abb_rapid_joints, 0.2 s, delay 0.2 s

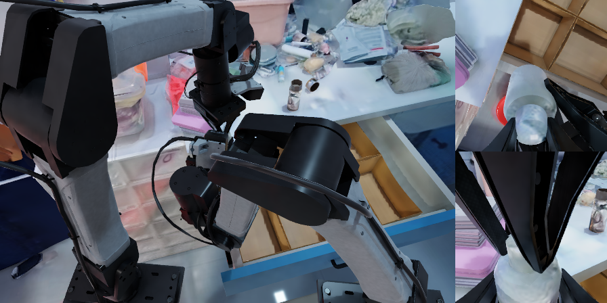R joints 68 130 47 77 76 6, 296 76 75, 99 -14 -3, -14 -99 -1, 40. L joints -26 105 86 -71 2 19, 303 76 112, -2 -3 -100, -71 -70 3, 22. Camera -89 2 567, 59 9 -80, 10 -99 -5
T_ROB_R: MoveAbsJ [68.5,129.9,47.2,76.7,76.2,6.4], vmax, fine, tool0;
T_ROB_R: g_MoveTo 40.1;
T_ROB_L: MoveAbsJ [-26.1,105.2,86.2,-71.4,1.7,19.4], vmax, fine, tool0;
T_ROB_L: g_MoveTo 22.3;

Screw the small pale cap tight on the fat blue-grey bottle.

T_ROB_R: MoveAbsJ [68.5,129.9,47.1,76.7,76.2,6.2], vmax, fine, tool0;
T_ROB_R: g_MoveTo 29.1;
T_ROB_L: MoveAbsJ [-26.1,105.2,86.1,-71.3,1.7,11.2], vmax, fine, tool0;
T_ROB_L: g_MoveTo 37.3;
